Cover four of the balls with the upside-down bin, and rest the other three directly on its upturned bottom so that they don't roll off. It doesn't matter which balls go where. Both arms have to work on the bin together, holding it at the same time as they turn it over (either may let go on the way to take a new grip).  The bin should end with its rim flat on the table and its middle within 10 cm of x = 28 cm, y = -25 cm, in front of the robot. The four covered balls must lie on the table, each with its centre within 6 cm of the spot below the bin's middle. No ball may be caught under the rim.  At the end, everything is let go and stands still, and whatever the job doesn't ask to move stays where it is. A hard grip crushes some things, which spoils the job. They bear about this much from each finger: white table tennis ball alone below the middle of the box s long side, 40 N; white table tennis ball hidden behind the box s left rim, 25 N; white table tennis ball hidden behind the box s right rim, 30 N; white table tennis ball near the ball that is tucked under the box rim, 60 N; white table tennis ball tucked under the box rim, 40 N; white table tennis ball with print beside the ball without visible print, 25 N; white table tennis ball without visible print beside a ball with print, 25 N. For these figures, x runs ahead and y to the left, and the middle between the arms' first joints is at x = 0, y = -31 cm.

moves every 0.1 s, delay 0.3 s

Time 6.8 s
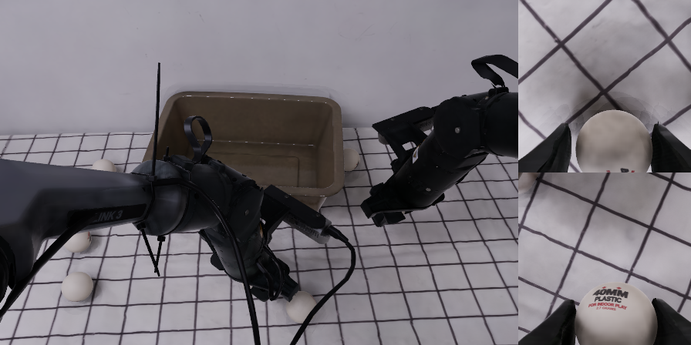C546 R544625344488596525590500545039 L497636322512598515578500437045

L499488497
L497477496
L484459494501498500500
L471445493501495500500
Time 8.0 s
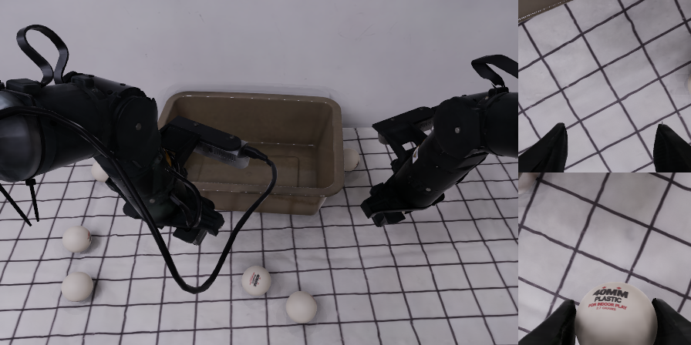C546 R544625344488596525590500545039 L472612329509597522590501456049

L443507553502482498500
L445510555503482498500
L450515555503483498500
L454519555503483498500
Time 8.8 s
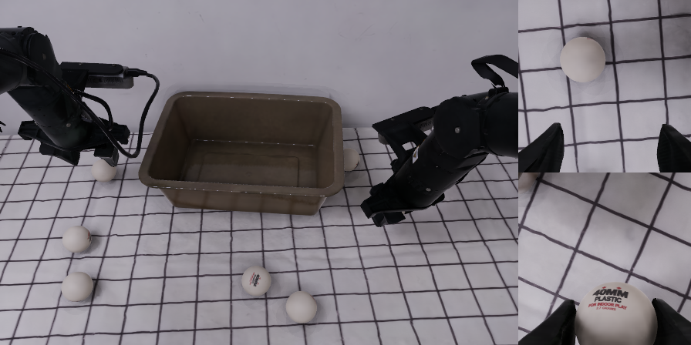C546 R544625344488596525590500545039 L435616365501595531600501495052

L495497505
L496495505
L496496505
L496496505
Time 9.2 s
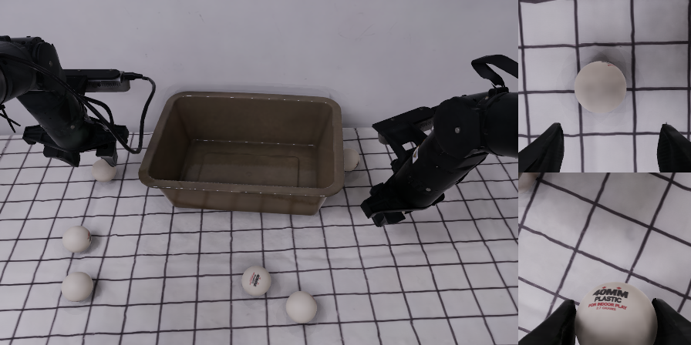C546 R544625344488596525590500545039 L433622369500596530600500500052

L496496504
L497498503
L498499501
hold
hold
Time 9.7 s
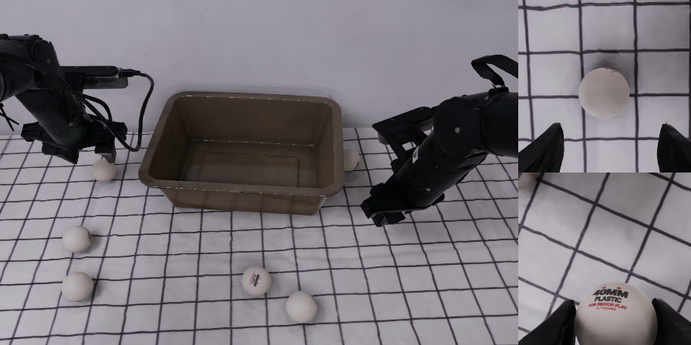C546 R544625344488596525590500545039 L432621370500595531600500501052

hold
R491497494499497499500 L498515506
R482495488499495499500 L497530513
R463493476498485498500 L497539515
R447493466497477498500 L499540513
R438498459496469497500 L500530510
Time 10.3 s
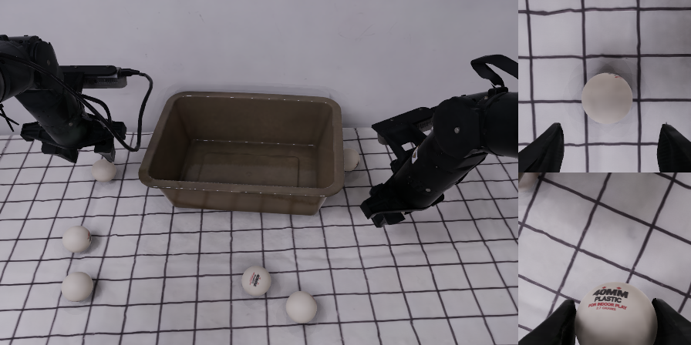C546 R544624343488596525589500545039 L432621371499595532600500501052

R433500457496465496500 L501522509
R444513469497471497500 L501511505500501500495
R457527480497479498500 L502505503500501500495
R476534493498489499500 L502501501500501500492
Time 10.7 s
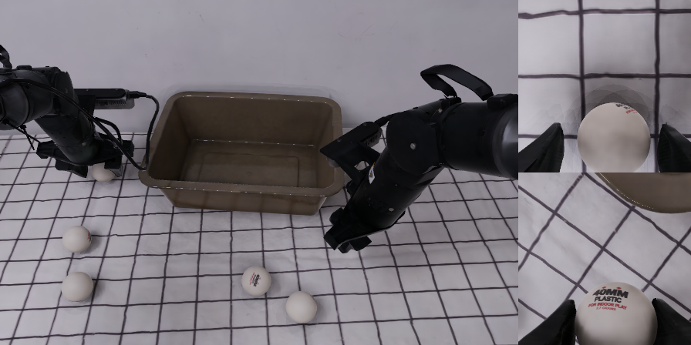C546 R526623331485597517574500567039 L431635375499595531600501502052

R486532503500496500500 L502500500500501500492
R491523508 L502501499500501500492
R493517507 L502501499500501500495
R495510506502499501514 L502499499
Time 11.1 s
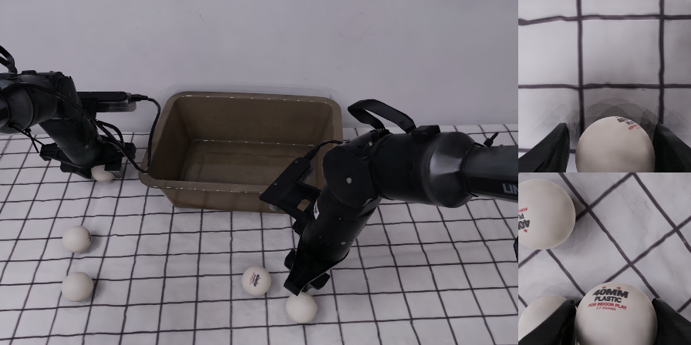C546 R514631323485598509557502582039 L430637376499595531600501502044

R496506504501499501506 L502498498
R497504503 L502488494
R497503503 L502477490
R498502503 L508463469498504499500
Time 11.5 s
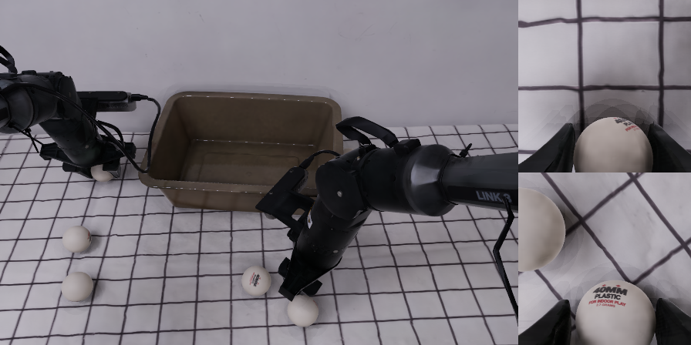C546 R512635324484598509557501582045 L430636376499595532600501502039

R498501503 L514456450497508499500
R500488501 L529461436495512499500
R503475499 L540470432495514499500
R509450507502507503500 L552481432494515499500
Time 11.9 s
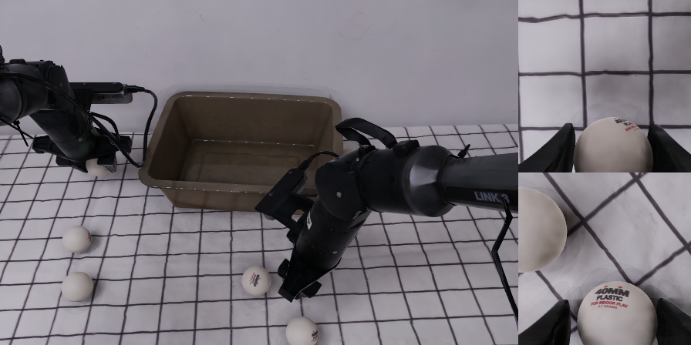C546 R512636324484598509557502582045 L431631374499594533600501501039

R514431516502513506500 L558488432494516499500
R522428536503524511500 L561493434495516499500
R528434551503532514500 L561497436495515499500
R531450564502539517500 L563500439495515499500
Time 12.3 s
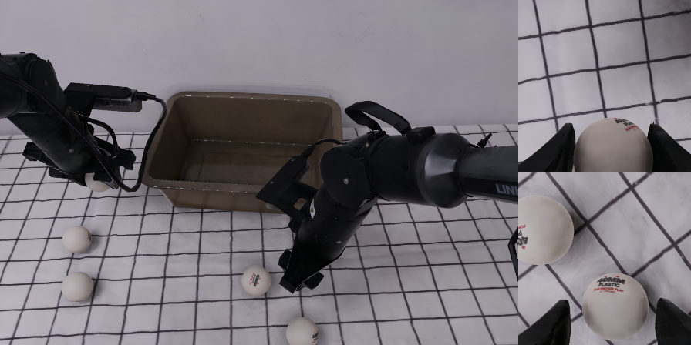C546 R513627325482598511558502581045 L443617352504596529599500485039

R533461570502541518500 L563502442496514499500
R533475575502543519504 L564506444496514500500
R532486578502543519500 L564508445496513500500
R529498581503542519500 L564512450496513500500
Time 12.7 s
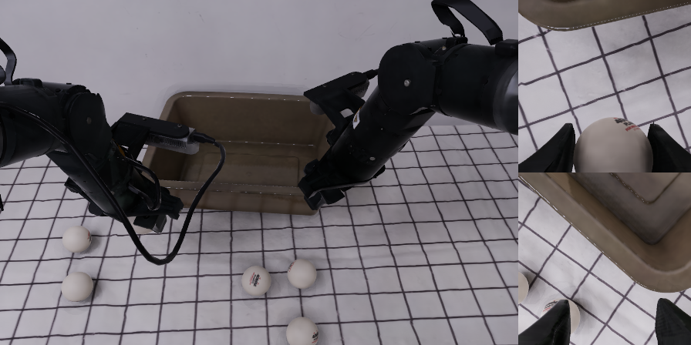C546 R521607343473593524582509556045 L464616331510597523594498466039

R527505583504540519500 L564514453497512500500
R518511565503530514500 L550517467498509500500
R509515547502520510500 L535519479498506501500
R504509525502509505500 L518513491
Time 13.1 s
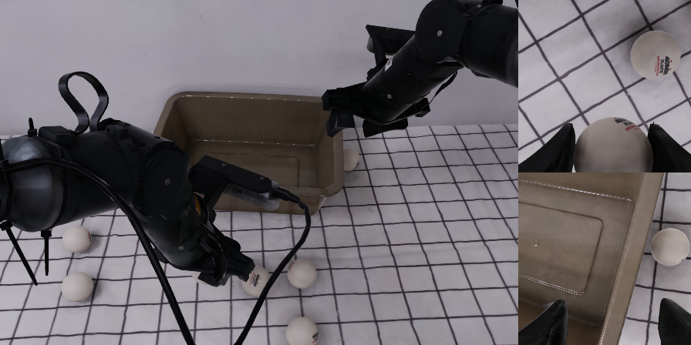C546 R531604368471587540596526513049 L486618314514598517587496451039

R502502513502504502500 L508506497
R502496507502502501500 L504502499
R503493506502502500500 L503501499
R503495505 L502501499
